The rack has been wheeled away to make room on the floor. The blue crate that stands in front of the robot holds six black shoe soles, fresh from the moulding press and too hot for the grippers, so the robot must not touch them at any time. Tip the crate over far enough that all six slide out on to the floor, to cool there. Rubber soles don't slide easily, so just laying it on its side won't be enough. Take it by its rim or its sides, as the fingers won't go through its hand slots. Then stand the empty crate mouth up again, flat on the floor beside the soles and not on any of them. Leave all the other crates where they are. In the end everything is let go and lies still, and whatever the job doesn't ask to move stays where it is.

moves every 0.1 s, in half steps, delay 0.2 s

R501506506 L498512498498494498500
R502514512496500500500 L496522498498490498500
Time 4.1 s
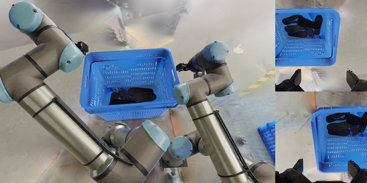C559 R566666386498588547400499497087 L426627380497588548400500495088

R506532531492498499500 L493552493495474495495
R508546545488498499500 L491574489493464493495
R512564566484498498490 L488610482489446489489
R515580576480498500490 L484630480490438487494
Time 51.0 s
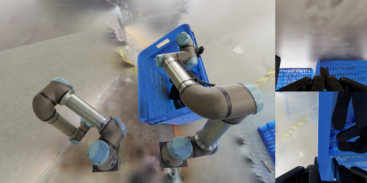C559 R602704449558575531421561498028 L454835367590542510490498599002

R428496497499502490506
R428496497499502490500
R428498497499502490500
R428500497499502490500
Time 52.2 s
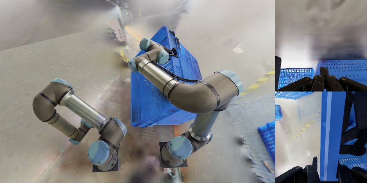C559 R564705447572564527434575498034 L454835366590542510490497599002

R430514497499502492506
R432516498499502492500
R432516500499502492500
R432518498499502492500
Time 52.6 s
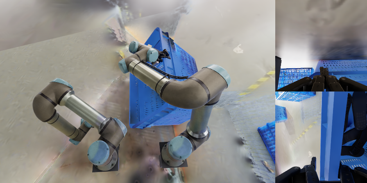C559 R549708446576560525439579498040 L454835366590542510490497599002

R432520500499502492500
R432522498501500492500
R434522500501500492505
R436522498501500494505
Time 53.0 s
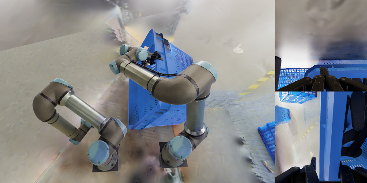C559 R536712445579556524443582498040 L454835366590542510490497599002

R442522499501500494506
R448522500501500494500
R454520500501500494500
R458520499501500494500
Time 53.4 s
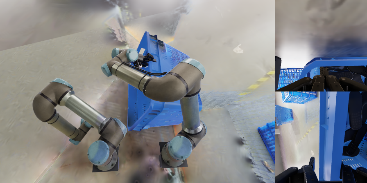C559 R526716445581553524446584499045 L454835366590542510490497599002

R462518499
R466516500500500496500
R472514501499500496500
R474512501
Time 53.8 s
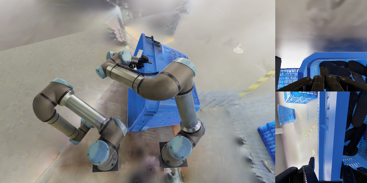C559 R519720445583550524448586499046 L454835366590542510490497599002

R476512499500500496500
R478510499
R480510500
R482508500500500498500
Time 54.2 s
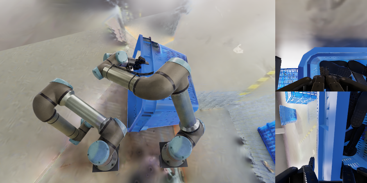C559 R513723445584548524451587499046 L454835366590542510490497599002

R482508500
R482508500500500496500
R482510500498500498504
R482512500
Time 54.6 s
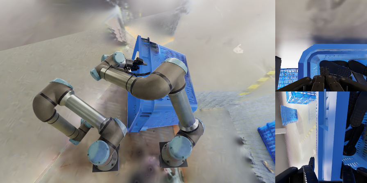C559 R510724445585547524452587499046 L454835366590542510490497599002

R486514500
R490516501
R496510501
R498504500
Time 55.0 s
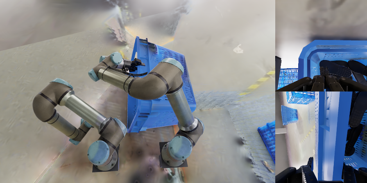C559 R507726445585547524452588498050 L454835366590542510490497599002

hold
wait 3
R488494499 L502500498
R476490495
R451474492 L504502497
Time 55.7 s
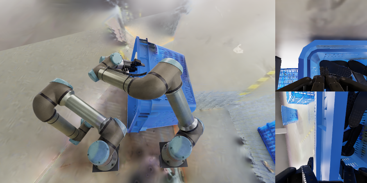C559 R507727445585547524452588498050 L454835366590542510490497599002

R435466488502502500500 L507504495
R416438492503506508500 L509506491
R412418493504508519500 L509508489500498500498
R432408500506510529495 L509508489
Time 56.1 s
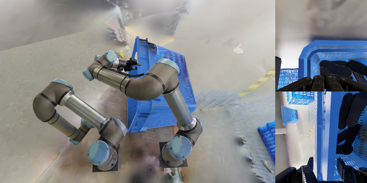C559 R496721443585548523451587500050 L455836366590542510490497599002

R455412503508512535495 L509506491
R513428506513520544493 L509504491
R554440507516526550500 L507506491
R610466506521532555495 L509508489500498500498
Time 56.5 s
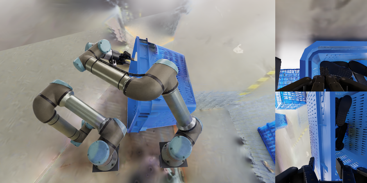C559 R486707443576561520436577507045 L456837365590542511490497599002

R634478505525534560500 L511508489
R661490504527538562494 L514508488
R665492504526538564500 L512508487502498498498
R667508505519538561493 L512508487
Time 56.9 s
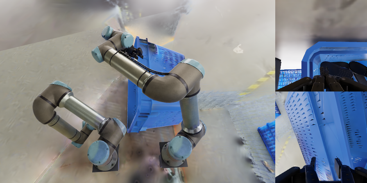C559 R509700444550585517416542534040 L458838363590542512489496599002

R665518504513538558500 L512508487
R659540502502538551491 L514508488
R657552499494538546495 L514510486
R653566499487536543489 L512510487
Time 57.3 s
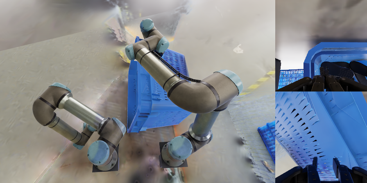C559 R535703445523596517417510555033 L460840361590542513488495599002

R651572501485534540494 L512510487500498500498
R649576500485532540488 L512508487
R651576499485534540494 L514508486
R651574501485534540489 L514508488
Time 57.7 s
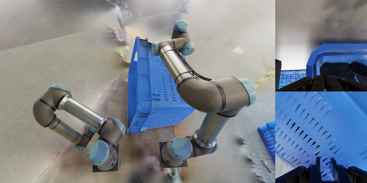C559 R567716444496600506434493575022 L462841359590542514487495599002

R651574501483534540494 L514508488500498500498
R649576500483532540489 L512508487
R649576498483534540493 L512508487
R635592499483534542490 L514508488500498500498
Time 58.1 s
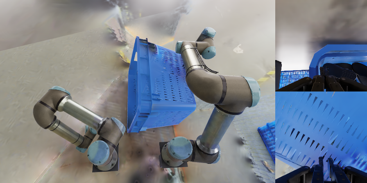C559 R591728445474597500452487586012 L464843357590542514487495599002

R623608499480536544500 L514508488
R587636501478534544495 L514508486
R558652501477532541500 L512508487502498498498
R522660501477526537500 L514508488
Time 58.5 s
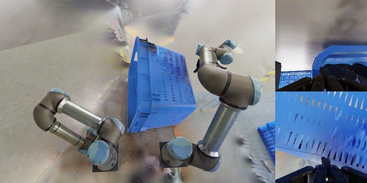C559 R617749445446584498479488597001 L466845355589542515486495599002

R508654499480524534500 L511508489
R488626499487516523500 L511506489
R478600497492510515500 L509504491
R474564499497504506500 L507502493
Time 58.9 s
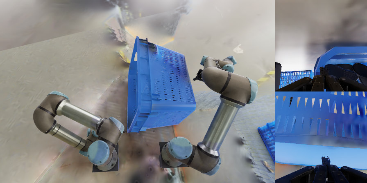C559 R619773445430571498494497600001 L468846353589542516485494599002

R474544499 L505502495
R486520500 L502502496
R494510499
R500504498
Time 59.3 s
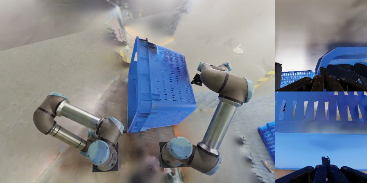C559 R615784445427568499497499600001 L468847352589542516485494599002

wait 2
R492502499 L508502501
R484502498 L516502504
R478500497 L520504504
R480494500498500500500 L520502502
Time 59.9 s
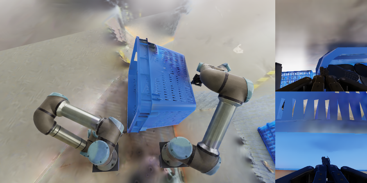C559 R614786444427568498497499600001 L469847352589542516485494599002

R484490500 L514502500
R488488501 L510500499
R492486499 L506500501
R494484501 L504500500
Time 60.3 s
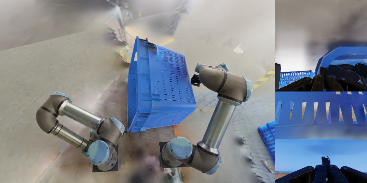C559 R610786444427568498497501600001 L472847352589542516485494599002

R494484501
R492484501
R492486499 L500502500
R492484499502500498500
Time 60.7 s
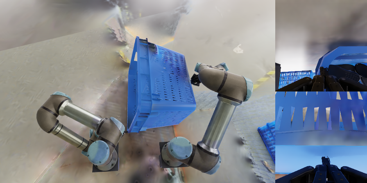C559 R609784444427568498497501600001 L472847352589542516485494599002

R490482501 L498502500
R488482502
R486482502 L498500500
R484480500500500498500 L498502500
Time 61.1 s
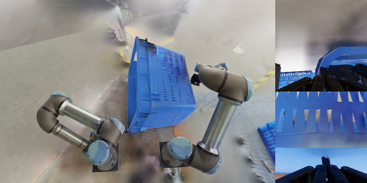C559 R608782443427569498497500600001 L472848352589542516485494599002

R482478500
R482476500 L498502500
R480474500 L498502500
R478472499500500498500 L498502500
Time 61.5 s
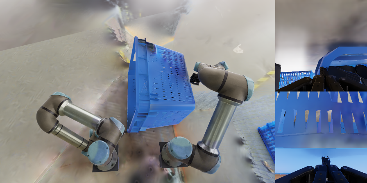C559 R606779443428570498498500600001 L472848352589542516485494599002

R476470497 L498502500
R474468497 L496502500
R474466497500500498500 L496504500
R472466499 L496504500
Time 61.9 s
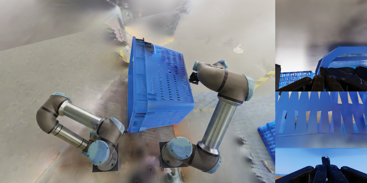C559 R604776443429571499498500600001 L471849352589542516485494599002

R472466499 L498504500
R472468497500498498500 L498504500
R472468497 L498502500
R472468499500498498500 L498502500
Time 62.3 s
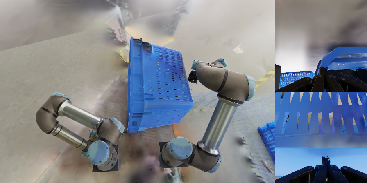C559 R600770442430572499498500600001 L470850352589542516485494599002

R474472499500500498500 L498502500
R474474499
R478478499 L500502498
R480478500498500500500 L500502498
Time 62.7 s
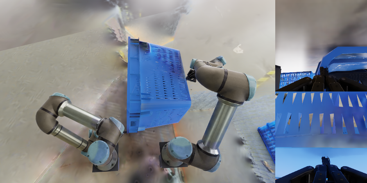C559 R596765441432573499498500600001 L470850352589542516485494599002

R482480500 L500500498
R482480500500500498500
R482480500 L500498500
R482478500
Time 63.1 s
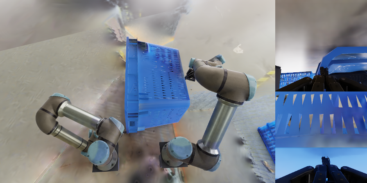C559 R594763441432574498498501600001 L469851352589542517485494599001

R482478500 L500496500
R480476500
R476474499500498498500 L498498500
R474474499
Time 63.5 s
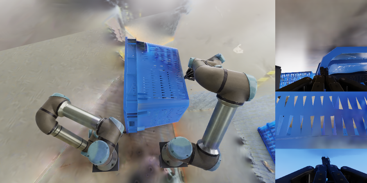C559 R592760441433574499498500600000 L469851352589542516485494599001

R472472499 L498496500
R472472499500500500500 L498496500
R500500500 L500500500
R500500500 L500500500
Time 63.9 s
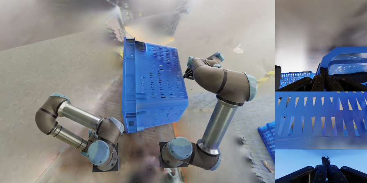C559 R591759441434575498498500600000 L469850352589542516485494599001

R498500500
R512510501
R512514501
R504506502
